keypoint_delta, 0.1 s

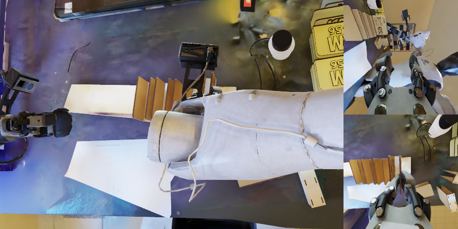R -111 725 133, 0 91 42, 99 6 -13, 3. L -396 620 83, 99 0 11, 0 -100 0, 44. Camera 859, -26 96 13, 97 26 0

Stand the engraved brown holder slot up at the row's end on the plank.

R475527501517503496509500498 L489501501501496502501505502
